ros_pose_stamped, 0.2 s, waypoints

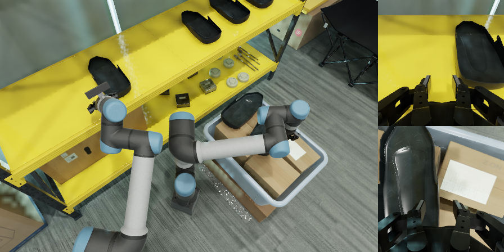R -390 -589 417, -4 -14 -99, -97 23 0, 45. L 423 -315 641, 69 -38 -62, -49 -87 0, 35. Camera -183 142 1503, 19 -48 -86, -93 -38 0
right_pose: {position: {x: -0.3904, y: -0.5895, z: 0.4171}, orientation: {x: 0.618, y: -0.783, z: 0.045, w: 0.059}}
right_gripper: {position: 0.0451}
left_pose: {position: {x: 0.4226, y: -0.3155, z: 0.6413}, orientation: {x: 0.870, y: -0.225, z: 0.424, w: 0.111}}
left_gripper: {position: 0.0349}

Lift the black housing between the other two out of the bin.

right_pose: {position: {x: -0.3887, y: -0.5941, z: 0.3791}, orientation: {x: 0.625, y: -0.779, z: 0.036, w: 0.042}}
right_gripper: {position: 0.0452}
left_pose: {position: {x: 0.4227, y: -0.3155, z: 0.6413}, orientation: {x: 0.870, y: -0.225, z: 0.424, w: 0.111}}
left_gripper: {position: 0.0352}
